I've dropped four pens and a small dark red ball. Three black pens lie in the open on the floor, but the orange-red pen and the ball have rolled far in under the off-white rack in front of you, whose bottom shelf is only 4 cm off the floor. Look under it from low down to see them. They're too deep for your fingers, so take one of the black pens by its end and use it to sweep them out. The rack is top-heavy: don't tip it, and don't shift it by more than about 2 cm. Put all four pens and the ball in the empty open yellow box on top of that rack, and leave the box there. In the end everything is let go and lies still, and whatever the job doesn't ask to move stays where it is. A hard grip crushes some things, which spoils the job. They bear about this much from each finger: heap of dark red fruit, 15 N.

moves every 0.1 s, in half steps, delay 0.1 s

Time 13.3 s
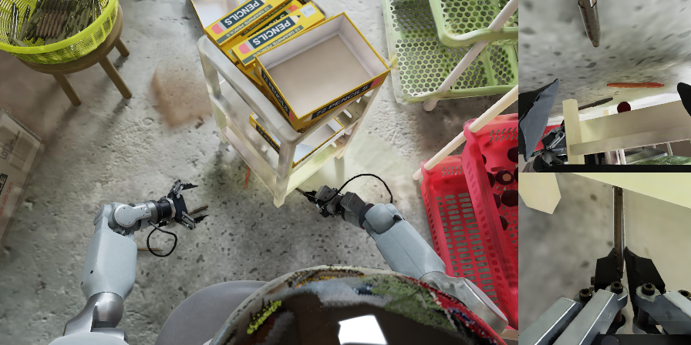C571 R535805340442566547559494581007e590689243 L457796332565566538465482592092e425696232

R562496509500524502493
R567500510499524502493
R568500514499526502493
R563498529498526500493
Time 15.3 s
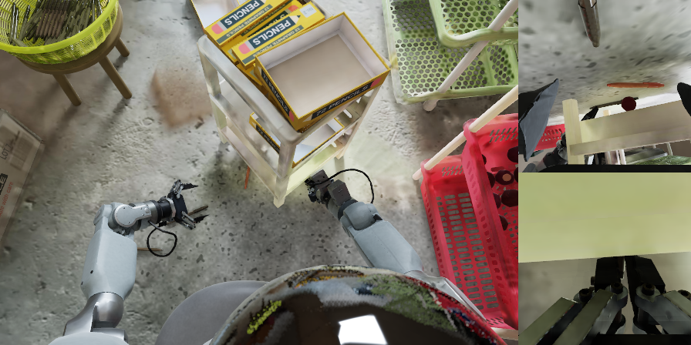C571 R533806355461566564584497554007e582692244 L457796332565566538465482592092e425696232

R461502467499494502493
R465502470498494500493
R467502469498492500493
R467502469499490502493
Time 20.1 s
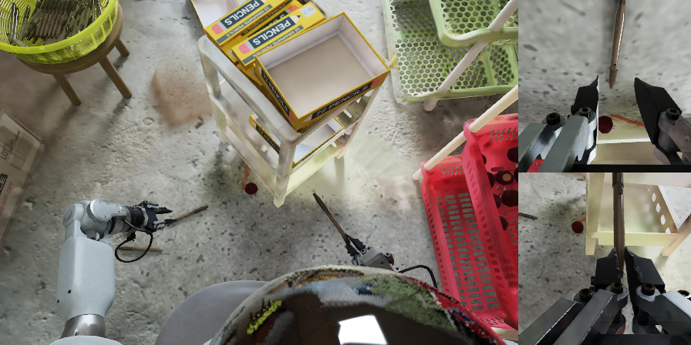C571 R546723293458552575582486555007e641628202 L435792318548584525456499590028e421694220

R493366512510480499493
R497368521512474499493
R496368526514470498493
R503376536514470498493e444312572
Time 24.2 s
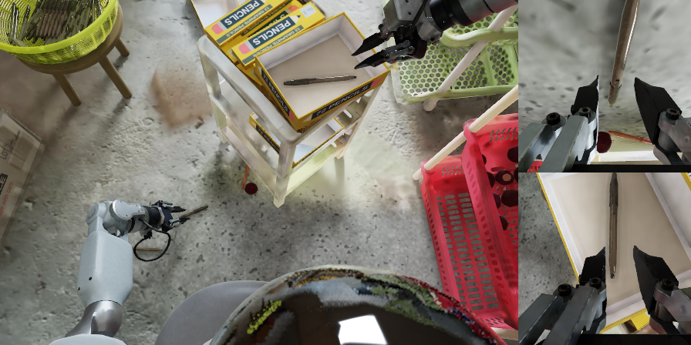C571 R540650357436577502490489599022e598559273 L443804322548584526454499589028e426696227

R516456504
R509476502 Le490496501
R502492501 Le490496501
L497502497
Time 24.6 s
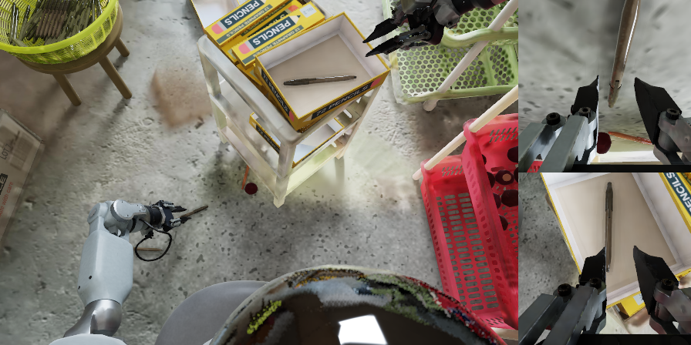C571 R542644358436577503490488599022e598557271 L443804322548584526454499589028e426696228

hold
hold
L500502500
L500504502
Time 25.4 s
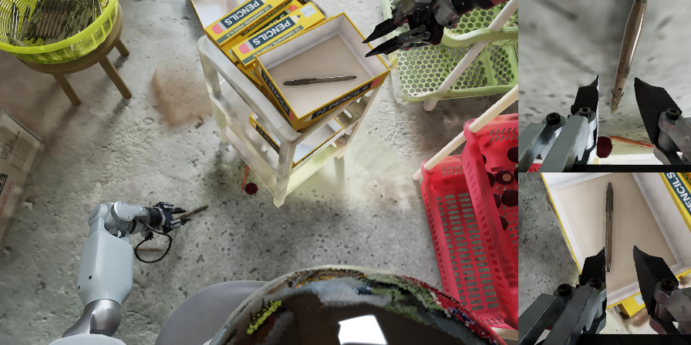C571 R542644357436577503490489599022e599557271 L443806321548584526454499589028e425696228

L501504504
L500506502
L500500500
L500500500
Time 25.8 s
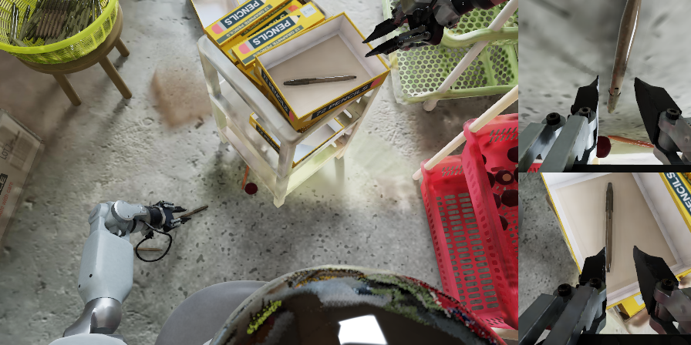C571 R542644357436577503490489599022e599557271 L443806322548584526454498589028e425696229

hold
hold
L500502500500500500472
L500504500500500500472
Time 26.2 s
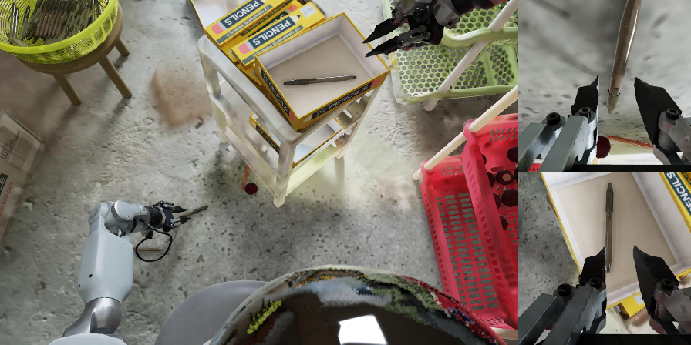C571 R542644357436577503490489599022e599557271 L443806322548584526454499589023e425696229

L500502500500500500481
L500500502500500500493
L500500502500500500493
L500500502500500500493
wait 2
R516492490 L504478501
R531484478 L508458500502500500493
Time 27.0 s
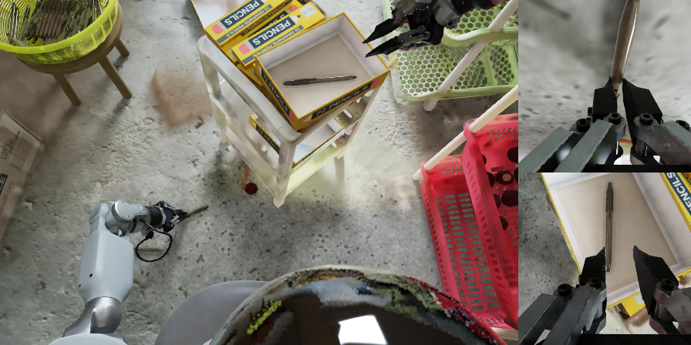C571 R543643357436577503491489599022e600557269 L443805322548584525454499589008e425696227

R550484460 L522424507506502499493
R558490446 L534402510506502499493
R571494432502500500500 L544380520512504499492
R578494424 L547370521514504498492
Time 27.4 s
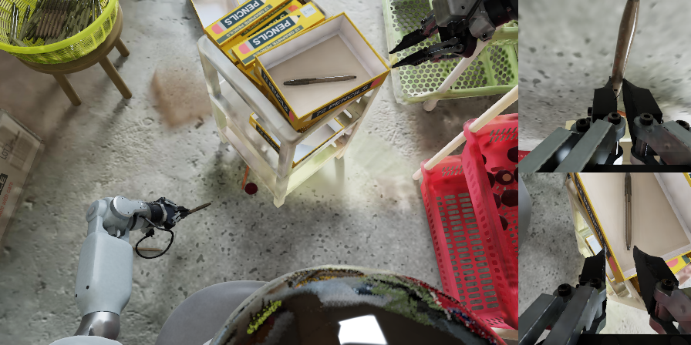C571 R554641348437578503491488599022e606555261 L448791322548583527454498589008e425696220

R576488425 L544368520514504498492
R572484428500500502500 L538366521516506498492
R565480438 L536364520520506497492
R560480445 L532366519522506496492
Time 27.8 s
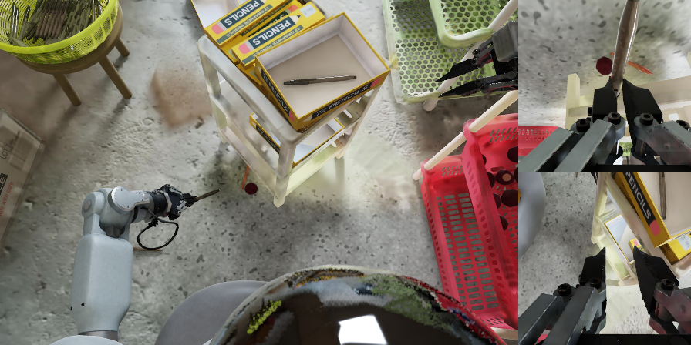C571 R570639334437577504491487599022e615554245 L456765326550580533457490590008e425694213

R551482456 L527366518522508498492e477486475
R544484464 L525366518524508498492e475486482
R532488473498498500500 L523366517527510499492
R524492481e499496490 L520366515529510499492
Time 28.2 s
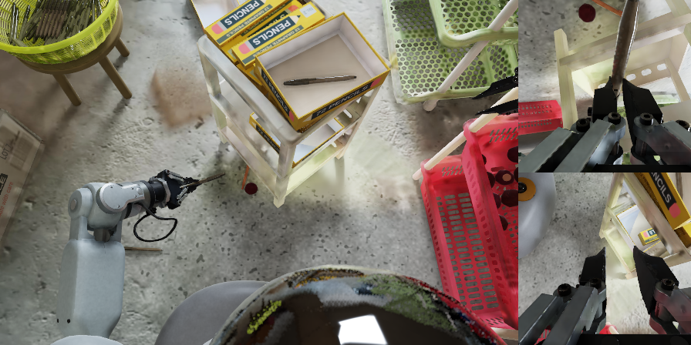C571 R580635325437577503491488599022e620555236 L461739329553573543461476589008e422692208

R513494495e493492498 L517364518531510500492
R506498499 L519366516533510500492
L519366518533510500492
L517368518533510502492
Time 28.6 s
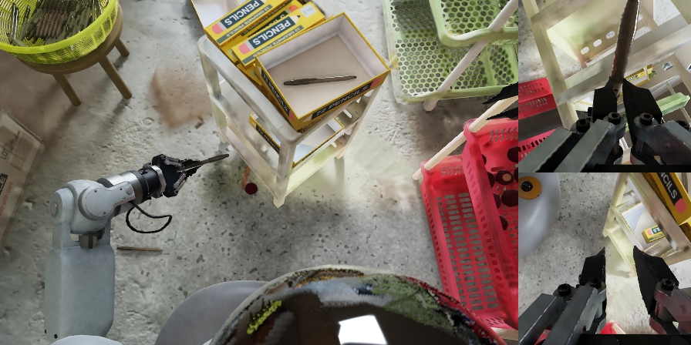C571 R583635323437577503490488599022e620555235 L465712333557562554467457584008e421692208

L520364522536512503492
L522364521536512503492
L527368524534512504492
L529370524533512506492
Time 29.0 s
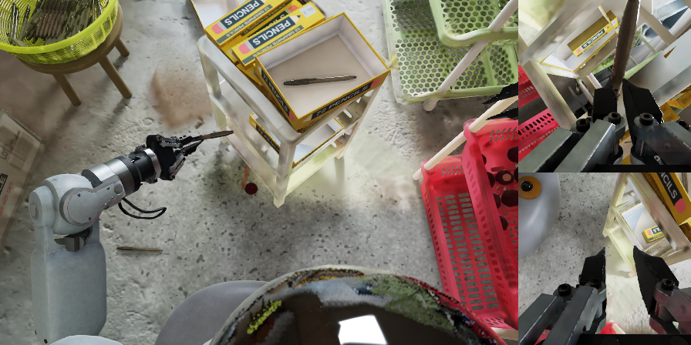C571 R583635323437577503490488599022e620555235 L469685337561549563474437574008e419692213

Re491492504 L537372525529512507492
Re491490504 L546376527527512510492e484500599
L562384532523512511492e479490621
L572392533518512512493
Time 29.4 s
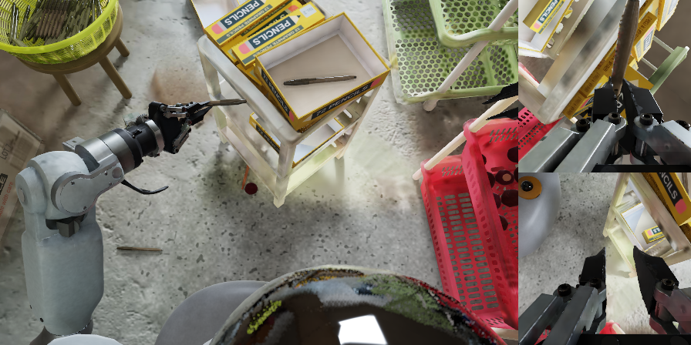C571 R583635323437577503490488599022e619554235 L478660343563540567483423562008e415691231

L587416533512512514493
L596436535506510515493
L601468532500510516493e487438635
L599484530496510516492e494432621
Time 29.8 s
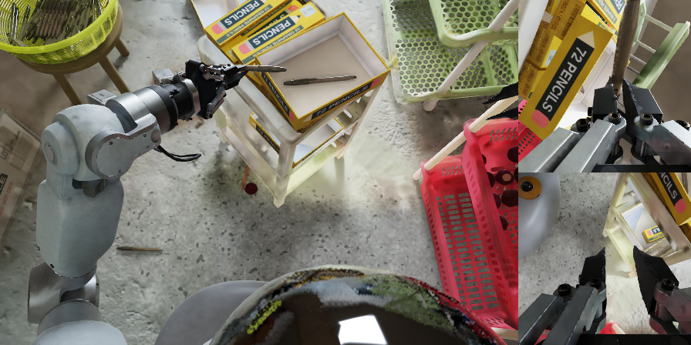C571 R583635323436577503490488599022e619554235 L496644351564542565495418557008e413684260

L596512529488510518493
L598524529484510517493
L593538524481510515493
L582548520479508514493e531446573
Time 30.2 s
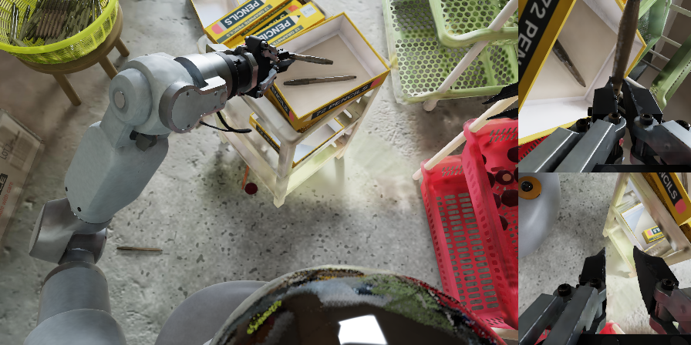C571 R583635323436577503490488599022e619554235 L516647356562554556509424564008e417672282

L560554516478506512493e515452552
L539552515482504511493
L524546506485504508493
L513538501487504505493
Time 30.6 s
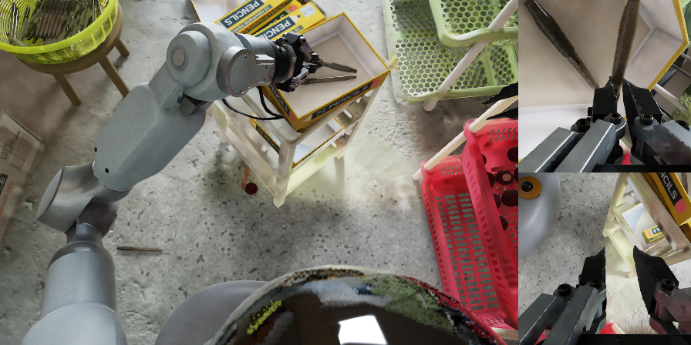C571 R583635323436577503490488599022e619554235 L528657360560566546517434573008e423665292

L504520501492502502493e494488508
L502504500e491488504
hold
hold
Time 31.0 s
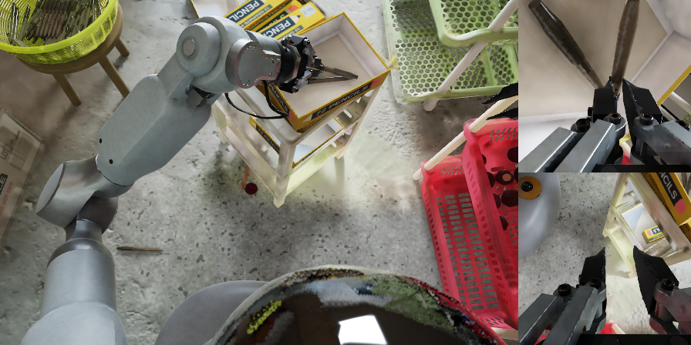C571 R583635323436577503490488599022e619554235 L529660360559569542519437576008e423664294

hold
L500500498500500500516
L500500498500500500515
L502500500500500500512
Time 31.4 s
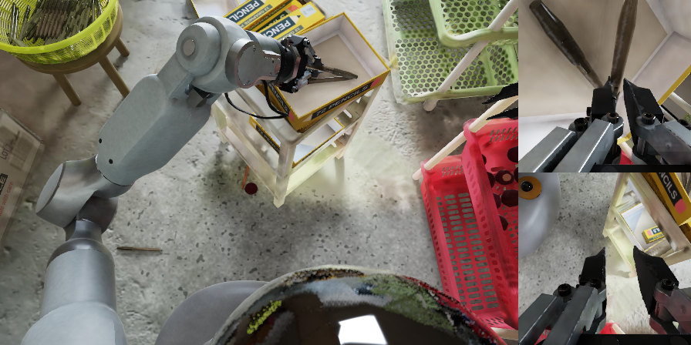C571 R583635323436577503490488599022e619554235 L529660360559569542519438576014e423664294

L502500500500500500505
hold
hold
hold
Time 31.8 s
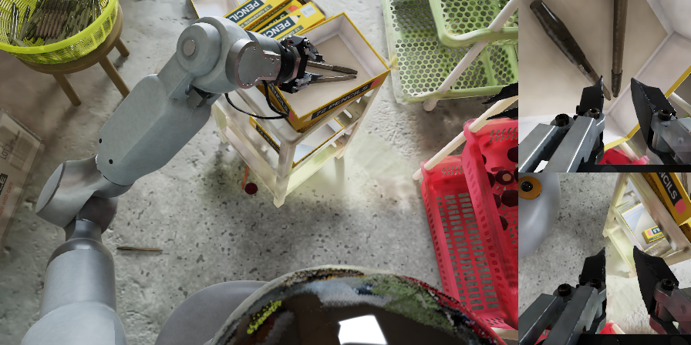C571 R583635323436577503490488599022e619554235 L529660360559569542519438576022e423664294

hold
hold
L492478494
L485456489
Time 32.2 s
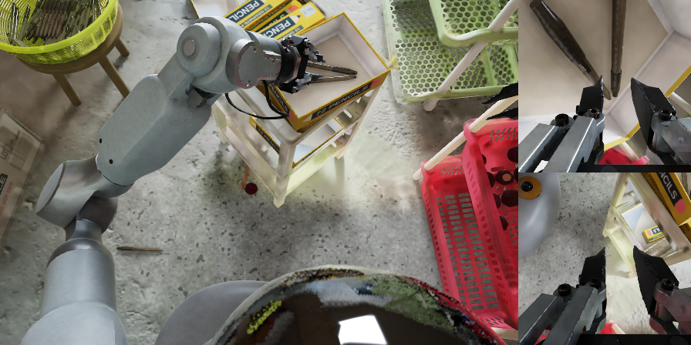C571 R583635323436577503490488599022e619554235 L529660359559569542519438576022e422663294

L469424485504498499500
L460406481
L426422486511494495500e432468486
L393450492516488492500
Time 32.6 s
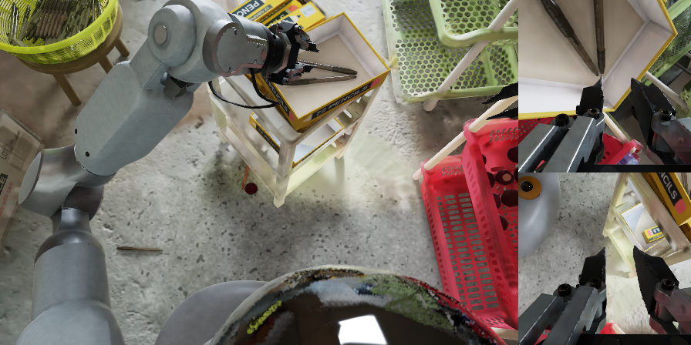C571 R583635323436577503490488599022e619554235 L522645356559567544517436575022e417657295

L379500488515484492500
L383524487515484492500
L394548480511486493505
L404552479507486496505e459564374
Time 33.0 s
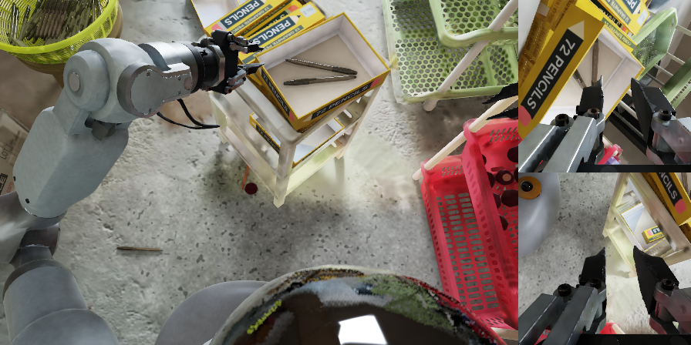C571 R583635323436577503490488599022e619554235 L498645355558558557505428569023e400663277

L411564475503486497500e478562375
L415568474501486498500
L414582470499486502500
L415590466497486503500e503540365
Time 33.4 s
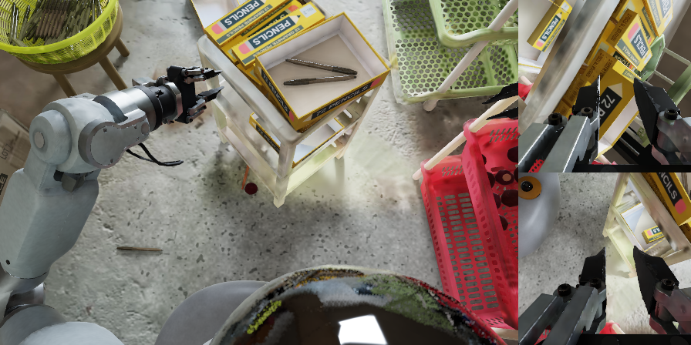C571 R583635323436577503490488599022e619554235 L479658350552555565497426567027e394674251

L420598461493486506500e517536372
L426602459489486507500
L431604458486486512500
L435608455485486512500
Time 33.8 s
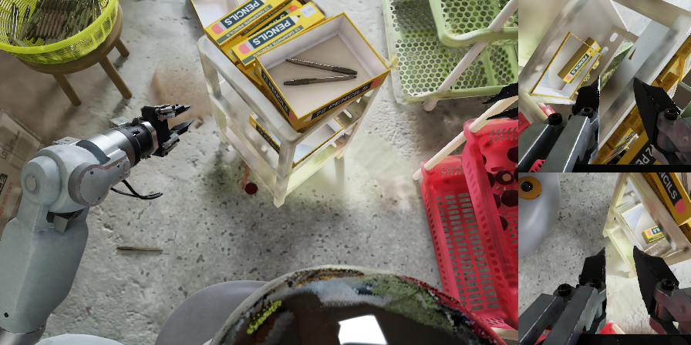C571 R583635323436577503490488599022e619554235 L463679343543561566493429570027e394678226

L442608453483490515500e503492425
L442610451480490518500
L444612450478490518500
L447616447476492521500
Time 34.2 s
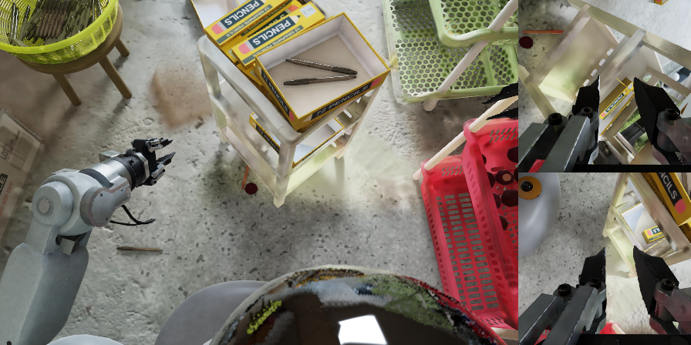C571 R583635323436577503490488599022e619554235 L451700334530573561495437578027e394676212

L449616447475492523500
L451616445473492523500e471470499
L454616442473494525500e471472509
L451616445474496527500
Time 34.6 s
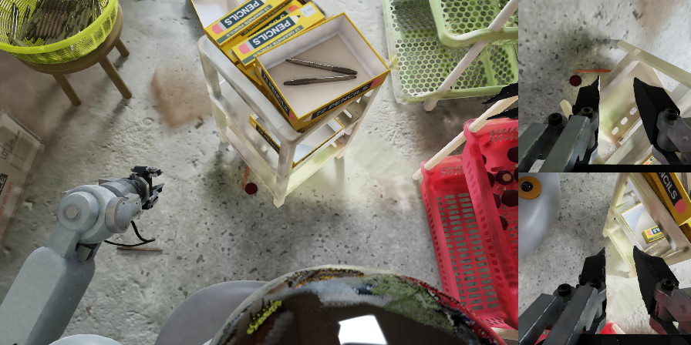C571 R583635323436577503490488599022e619554235 L440724324513586549499451587027e390672209

L454616442472496526500
L451614445473496525500
L451614445473496525500
L448614443474496527500
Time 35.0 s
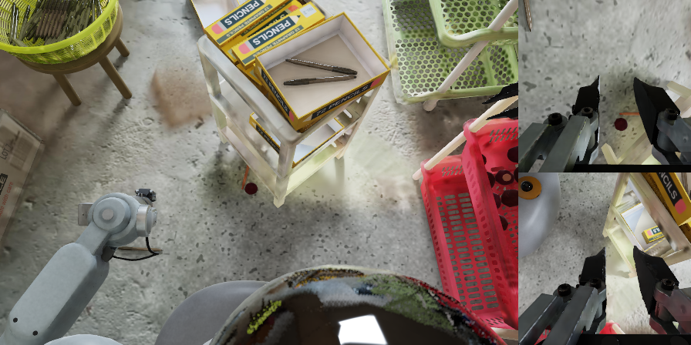C571 R583635323436577503490488599022e619554235 L431747313494595532504468595027e389671213

L447612445475496525500e528532511
L448612443477496524500e536536505
L450602449479498522500
L451594455480498520500
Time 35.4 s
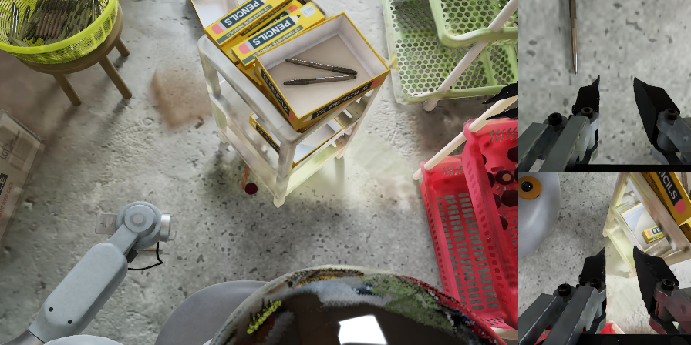C571 R583635323436577503490488599022e619554235 L421769302476596516506485599027e393676216

L454578464486498516500
L462568466487498514500e532526498
L470552479490498511500e532526496
L479542483493498506500
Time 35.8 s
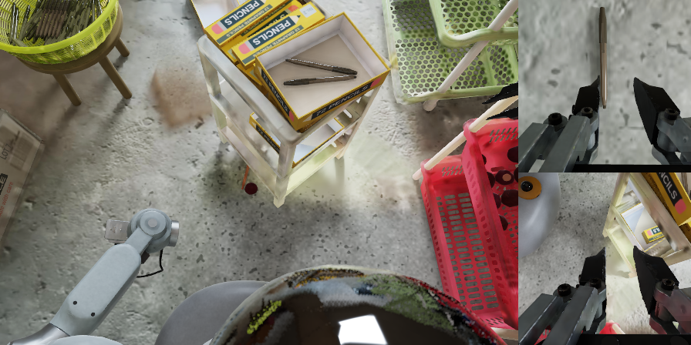C571 R583635323436577503490488599022e619554235 L413785296466594507507495600027e398681218

L482520494
L493508496
hold
hold
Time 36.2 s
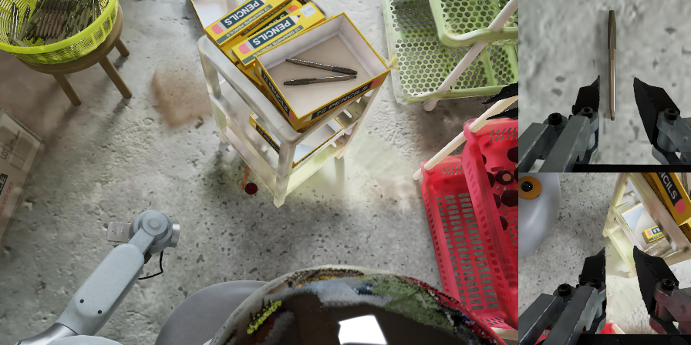C571 R583635323436577503490488599022e619554235 L411789294464593505506497600027e402683218

hold
L500524498
L501548496
L499564490498502500500
L494566493
L490556494e535522501
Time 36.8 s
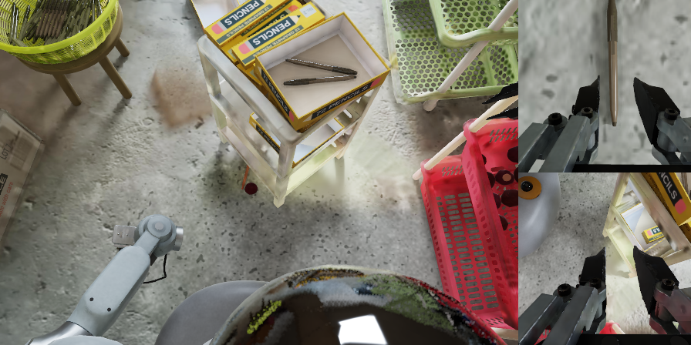C571 R583635323436577503490488599022e619554235 L412798295464593506508497600027e405686219

L490546494e533518500
L490530494
L491516496
L496508499
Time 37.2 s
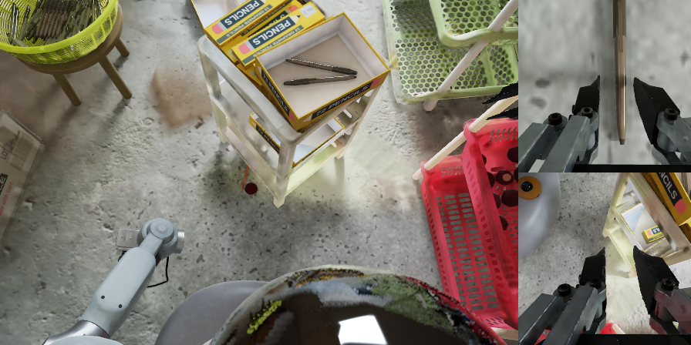C571 R583635323436577503490488599022e619554235 L411806294464593505508497600027e410689219

L500506500
L500504500500502500473
L498502500500502500473
L498500499498500500482
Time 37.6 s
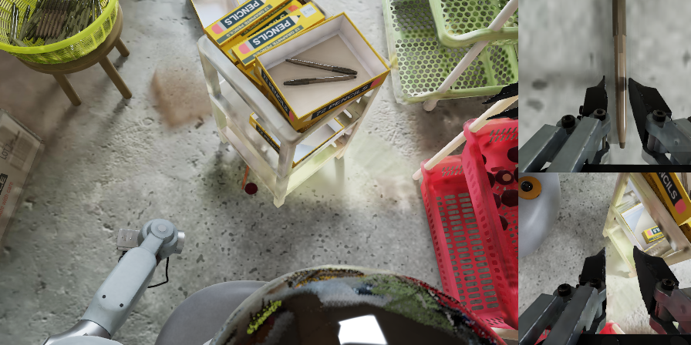C571 R583635323436577503490488599022e619554235 L411807294464593506508497600013e410689219

L498500499499500502493
L498500500500500502493
L499502496500500500493
hold
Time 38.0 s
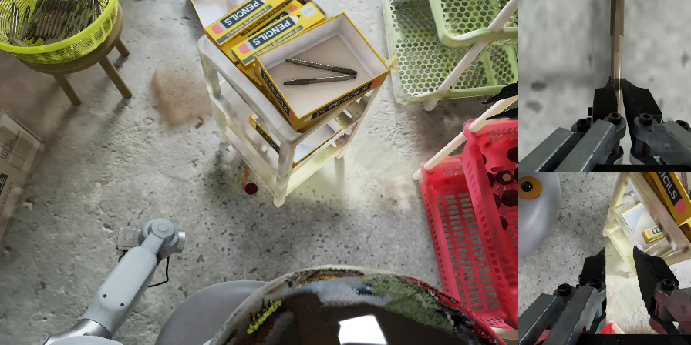C571 R583635323436577503490488599022e619554235 L411807294463593506509497600008e410689220

hold
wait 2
L507476504501506498493
L515454511500514494493
L531424531504524491493
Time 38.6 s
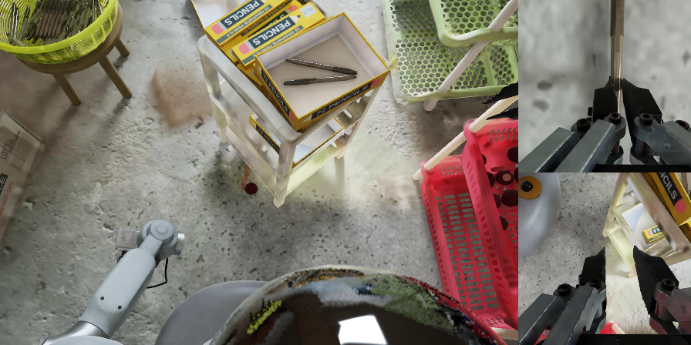C571 R583635323436577503490488599022e619554235 L411805294464593506512498599008e408688218

L542406543508530490493
L554392548511538487493
L559386547511542485493
L558380549513542484493
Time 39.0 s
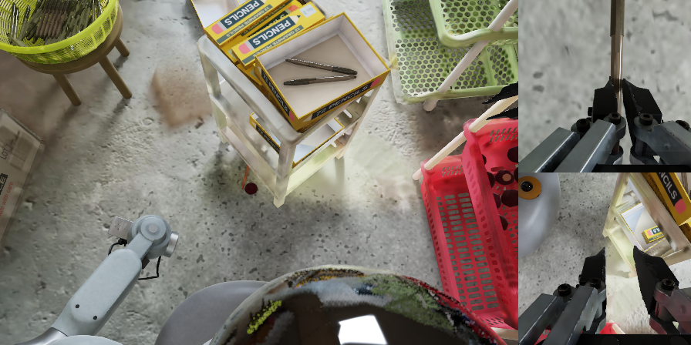C571 R583635323436577503490488599022e619554235 L419786300475595517534492594008e397680216

L560378549513544486493e450452492
L559380545515546488493e453450493
L560380540515544488493
L558380541518544489493
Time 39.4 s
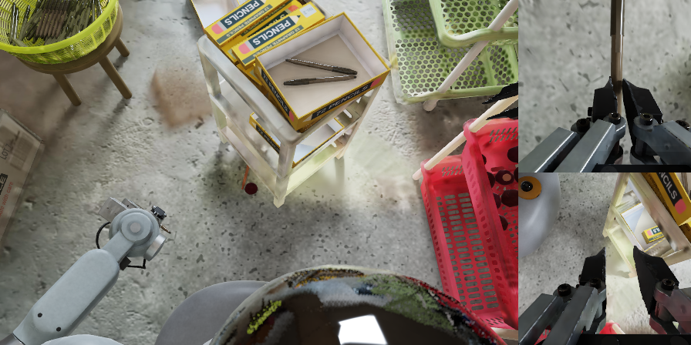C571 R583635323436577503490488599022e619554235 L430762308492595530561481577008e386669215

L558378543520546489493
L556380535518546491493
L556380535521546493493
L560380534521546493493
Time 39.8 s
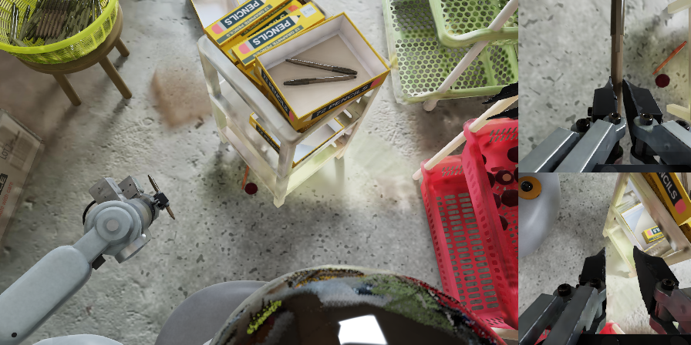C571 R583635323436577503490488599022e619554235 L441738316510590542580468550008e376654218

L558382533521544495493e472442513
L558382533524544496493e479450514
L559382530522544498493
L557382531523542502493
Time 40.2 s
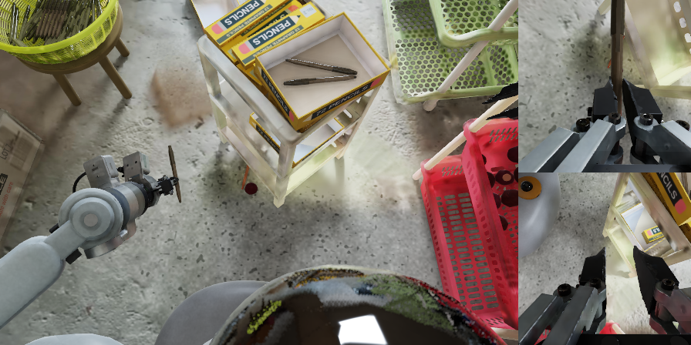C571 R583635323436577503490488599022e619554235 L452714322529583549590460516008e370641222

L560380532525540502493
L561382530526540504493e480418553
L562382532524540506493e480390567
L561390528521538509493
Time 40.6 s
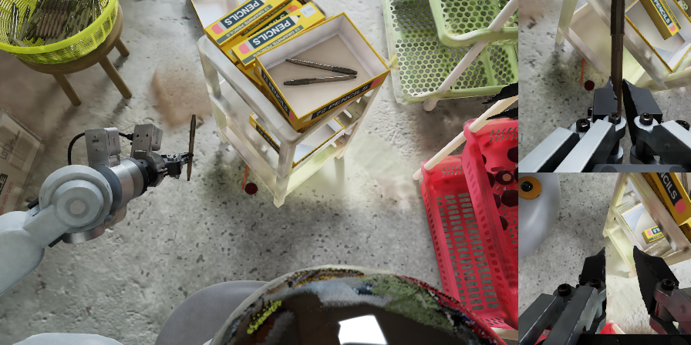C571 R583635323436577503490488599022e619554235 L464691328542575551591462482008e366626231

L559394528521534509493
L556398527520532513493e529324567
L559398530520532515493e542364557
L569398534519532518493
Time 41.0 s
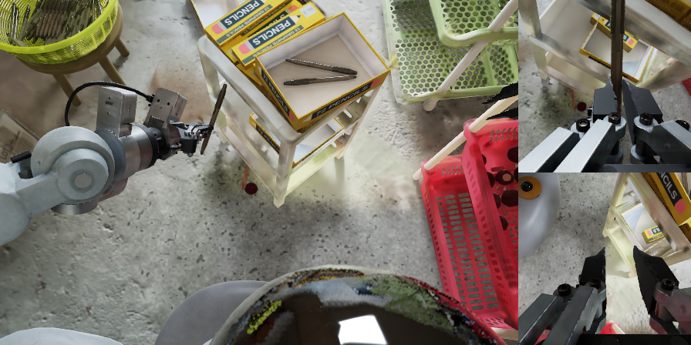C571 R583635323436577503490488599022e619554235 L477669334549571550585473454008e370591246

L572400537517532518493
L579404542516532521493
L582412547514528521493
L594426554512526524493
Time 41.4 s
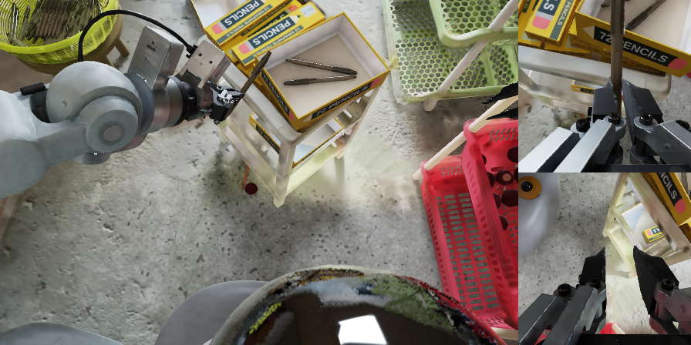C571 R583635323436577503490488599022e619554235 L492649341550573546574491433008e385566258

L600442559510524524493e637398558
L603480562508524523493e649418565
L596514568506522523493
L572548556504516522493
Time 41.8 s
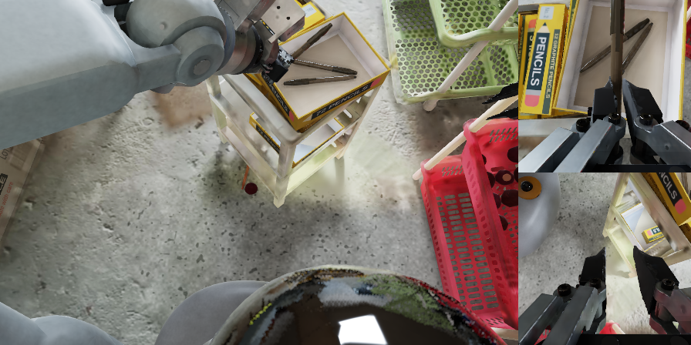C571 R583635323436577503490488599022e619554235 L513642352545579541560507420008e411548271

L555562546503514520493e609492557
L532566529500512516493e589498539
L516560521500508515493
L505548511501506510493
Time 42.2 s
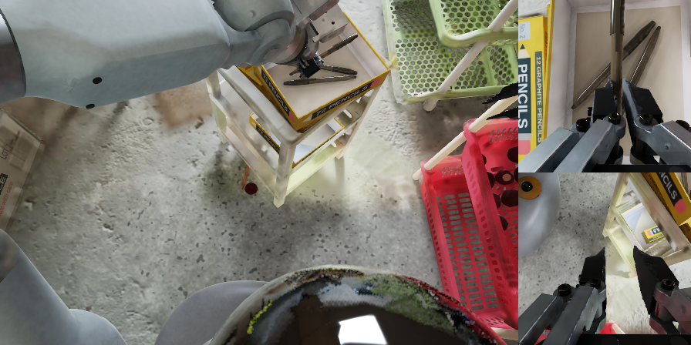C571 R583635323436577503490488599022e619554235 L523655359538584538550516415008e432547283

L503538503500506508493
L499518502
L500504502
hold
